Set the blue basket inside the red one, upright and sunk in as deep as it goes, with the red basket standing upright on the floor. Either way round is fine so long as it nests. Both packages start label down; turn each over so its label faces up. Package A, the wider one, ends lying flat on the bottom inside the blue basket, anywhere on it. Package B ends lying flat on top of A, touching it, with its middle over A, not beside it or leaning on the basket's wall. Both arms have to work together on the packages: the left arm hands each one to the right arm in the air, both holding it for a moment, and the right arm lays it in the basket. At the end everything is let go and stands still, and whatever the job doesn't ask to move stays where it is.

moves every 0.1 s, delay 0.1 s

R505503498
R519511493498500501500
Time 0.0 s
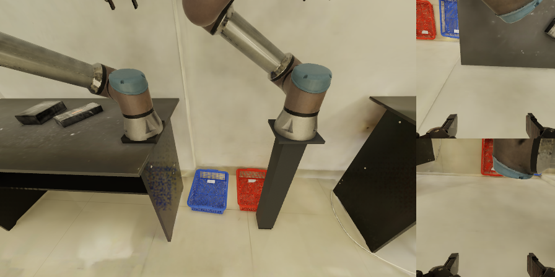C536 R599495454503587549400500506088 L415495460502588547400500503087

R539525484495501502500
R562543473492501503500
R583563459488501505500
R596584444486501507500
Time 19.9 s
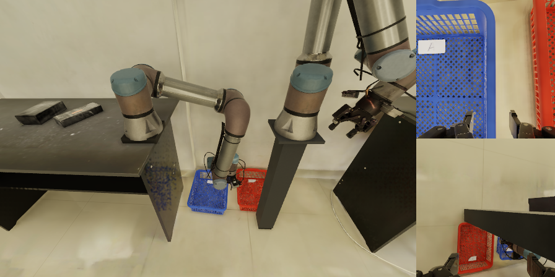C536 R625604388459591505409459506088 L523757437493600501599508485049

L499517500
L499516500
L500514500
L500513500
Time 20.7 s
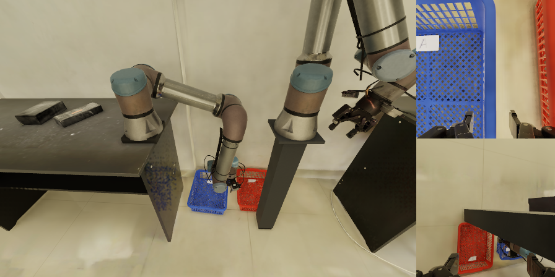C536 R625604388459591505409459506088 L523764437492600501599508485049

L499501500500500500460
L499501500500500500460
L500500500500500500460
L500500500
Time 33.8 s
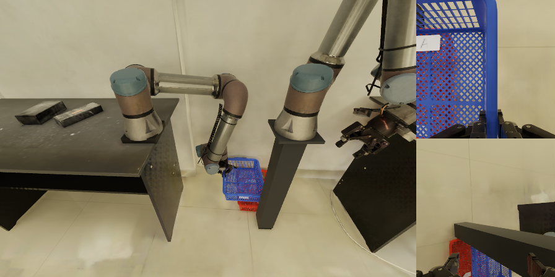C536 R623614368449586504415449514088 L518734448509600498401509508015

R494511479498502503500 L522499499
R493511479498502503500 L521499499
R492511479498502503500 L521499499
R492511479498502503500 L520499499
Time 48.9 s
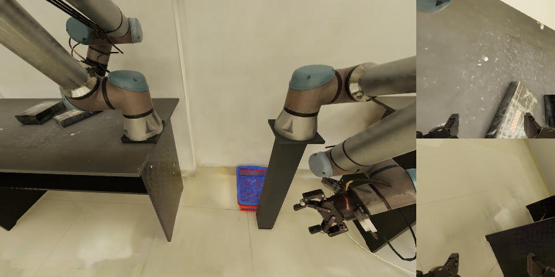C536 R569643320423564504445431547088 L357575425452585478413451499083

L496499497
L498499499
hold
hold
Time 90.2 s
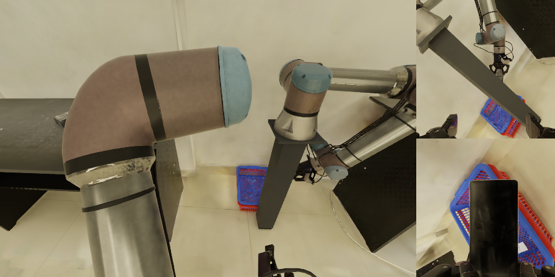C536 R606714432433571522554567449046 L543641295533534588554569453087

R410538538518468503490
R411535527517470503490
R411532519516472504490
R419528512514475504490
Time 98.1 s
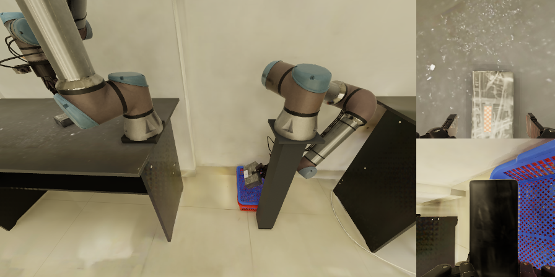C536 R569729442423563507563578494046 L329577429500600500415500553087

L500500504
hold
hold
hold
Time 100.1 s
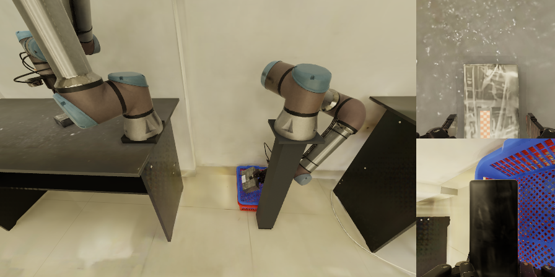C536 R566743443423563507563578494046 L330592430500600500416500554087

R495524501 L500524499
R496520501 L500520499
R497518500 L500514499
R497517500 L500509499
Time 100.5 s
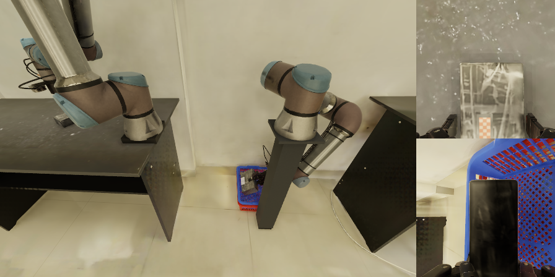C536 R565749443423563507563578494046 L330597430500600500416500554087

R498517500 L500505499500501500460
R498518500 L500502500500501500460
R498517500 L500501500500500500460
R498517501
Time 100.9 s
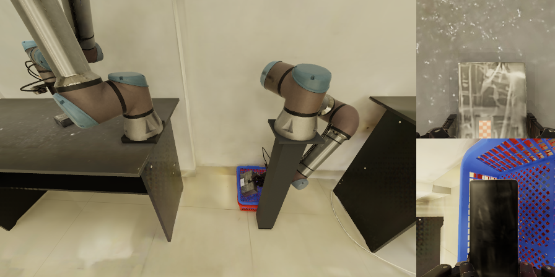C536 R565753443423563507563578494046 L330598430500600500416500554073

R499513501 L500499499500500500460
R499510501 L500497499500500500460
R500506500500500500540 L500492499500500500460
R500504500500500500540 L500486499500500500460
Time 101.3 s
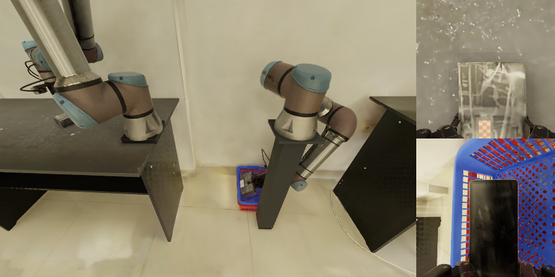C536 R564756443423563507563578494046 L330598430500600500416500554072

R500502500500500500540 L500481500
R500501500500500500540 L499477500
R500501500500500500536 L499475500
R500500500500500500521 L500475500
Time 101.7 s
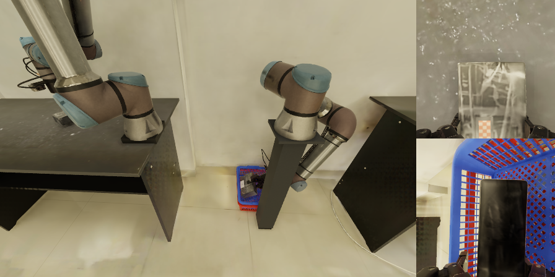C536 R564756443423563507563578494081 L330594430500600500416500554072

R504502500500500497507 L500475500
R508503499499500494500 L500475499
R511505499499500491500 L502477496501500499490
R513505498499500489500 L504479492502501498490
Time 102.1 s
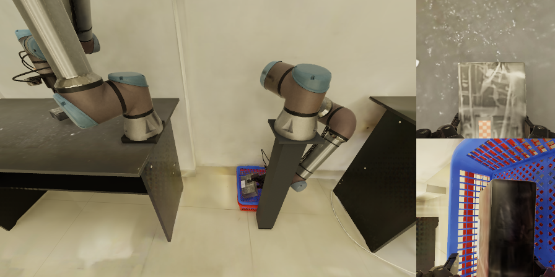C536 R565757443424565507565576494088 L330588430500600500416500554072

R515504498499500488500 L506483488503501497490
R516503498499500488500 L508487485504502497490
R516499499499500489500 L509490482505502496490
R515495499499500490500 L511492480505502496490
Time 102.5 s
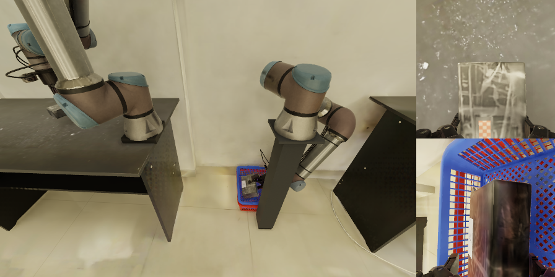C536 R569758442432573506573569493088 L332584427503600503417501555072

R515492499499500491500 L512494479505502496490
R513491500499500493500 L511495482504502496490
R512488500499500495500 L511496482504502496490
R511484500500500496500 L511496482504502496490
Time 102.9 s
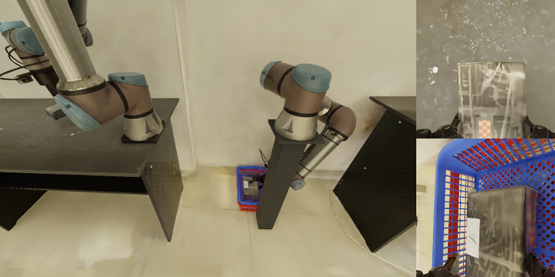C536 R572756442436577506576564493088 L334583423506600506418501557072

R511481500 L512496480505502496490
R511479499 L512496479505502496490
R511479500 L512496480505502496490
R511478500 L512495480505502496490
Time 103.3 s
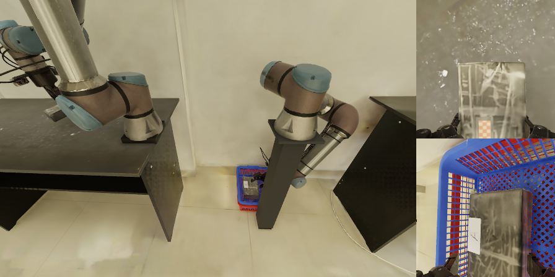C536 R574752442437578506577563493088 L337582418509599510419502558072

R510477500 L513495480505502496490
R510477500500500500500 L513495480505502496490
R509476500 L513495479505502497490
R509476500500500501500 L513495479505502497490
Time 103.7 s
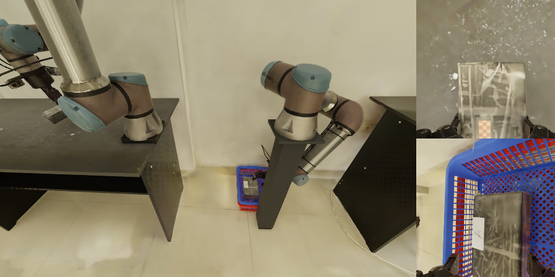C536 R576747442437578506577563493088 L340581413513598514420502560072

R509476500 L513495480505502497490
R507479500 L511496483504501497490
R507479499500500502500 L511493484503501497490
R507479499 L510491484502501498490
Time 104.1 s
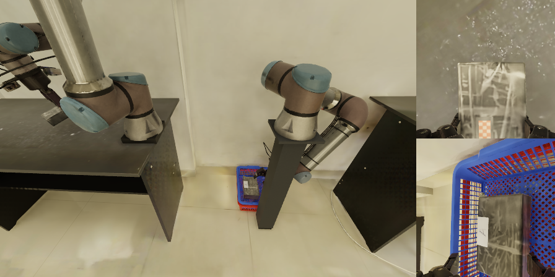C536 R577742442437577506577564493088 L342580409515597517421502561072

R507478499 L510487485
R508477500500500502500 L509484485
R508476500 L509482486
R508476500500500502500 L508482486
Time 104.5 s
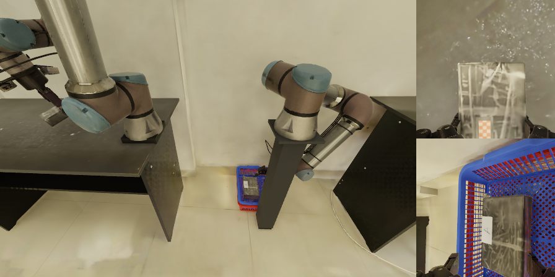C536 R579737441435576506576565493088 L345577405517597518421502561072

R506481500 L506486490
R505485500 L504490493
R504490500 L502493496
R503492500 L501496498
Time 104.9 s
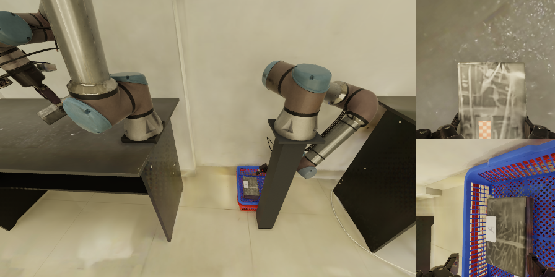C536 R580732441434575506575566493088 L347574403517597518421502561072

R503494500 L500497499
R503494500
R503495500500500501500
R503495500
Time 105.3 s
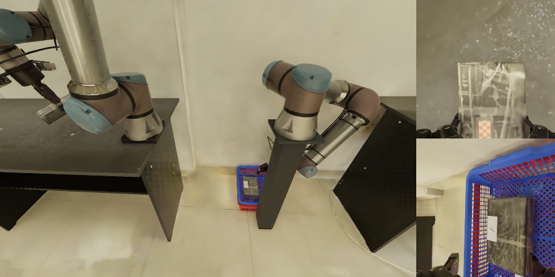C536 R580731441434575506575566493088 L347574403516597518421502561072

R503495500
R502495500
R502495500
R502495500
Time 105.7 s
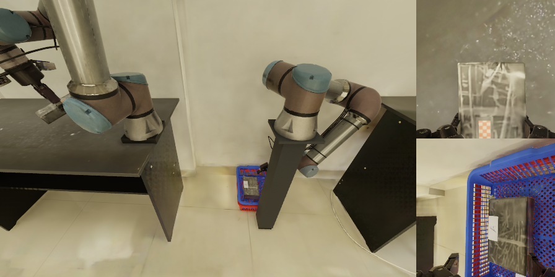C536 R580730441434575506574567493088 L347573403516597518421502561072

R502496500
R502497500
R502498500
R502499500
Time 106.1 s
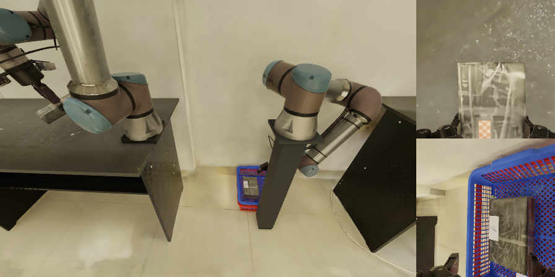C536 R581730441434574506574567493088 L346574403516597518421502561072

hold
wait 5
L501501496500499499490
L501503484498497497490
L503507465495493494490
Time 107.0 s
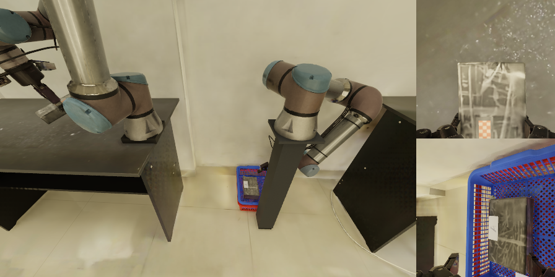C536 R581729441434575506574567493088 L347574402517597518421502561072

L506510442492489490490
L513512419488484486490
L524513397486480481490
L539512380485477476490
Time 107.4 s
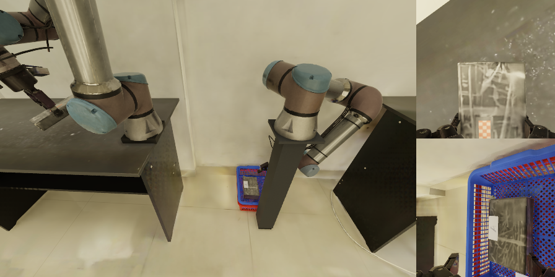C536 R581729441434575506574567493088 L349577384526596512415517550072

L535509404489482480490
L550506397490480476490
L568503393492479472490
L558501414494483477490
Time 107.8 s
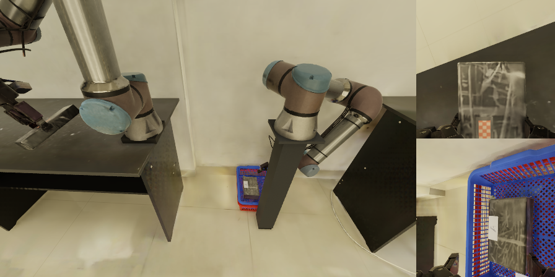C536 R581729441434575506574567493088 L359579362540591509413535535072

L577497408496480473490
L595493407499479469490
L580493427500483475490
L598488426503481471490
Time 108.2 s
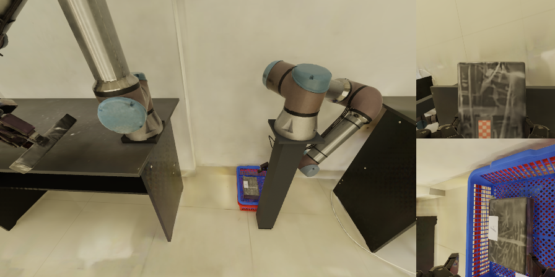C536 R581729441434575506574567493088 L378578340558580514419556519072

L612483431507480470490
L592485447507484476490
L606480451511482474490
L615476458515481474490
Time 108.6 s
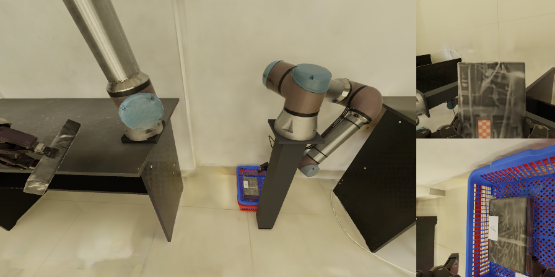C536 R581729441434575506574567493088 L401575325572564527431572511072

L627472464519480473490
L601477474516484479490
L602476481518484481490
L598476488519485484490
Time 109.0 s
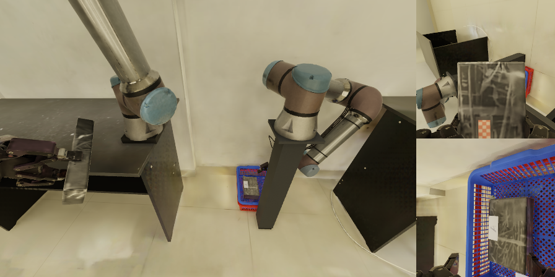C536 R581729441434575506574567493088 L428569316577544546446583512072

L597476493521485485490
L591477497520486488490
L577480500518488490490
L558485502514491493490
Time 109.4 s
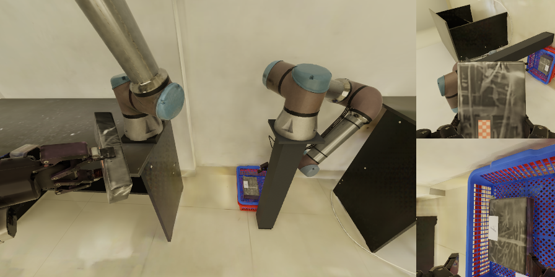C536 R581729441434575506574567493088 L451564315575526561454586520072

L537490502509494496490
L522494501505496498490
L511497501503498499490
L506498500
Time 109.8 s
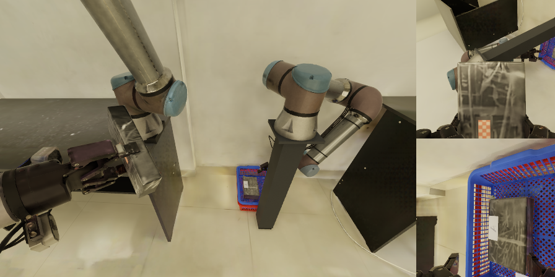C536 R581729441434575506574567493088 L459562315573519566455586524072

L503499500
hold
hold
L501499500
